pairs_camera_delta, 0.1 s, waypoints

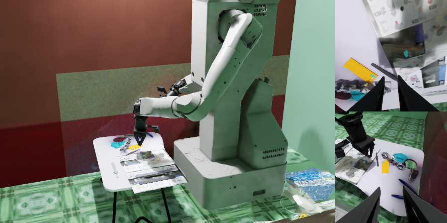R -62 -13 2213, -66 66 -35, -64 -26 72, 40. L -153 172 2042, -6 93 35, -2 35 -94, 23. Camera 926, 0 -94 -34

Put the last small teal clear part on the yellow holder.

R: position x=+3 y=+1 z=-3 rotation rx=+0.0 ry=+0.3 rz=-0.1 grip=+1 | L: position x=+26 y=+16 z=-26 rotation rx=+0.4 ry=-13.8 rz=-8.8
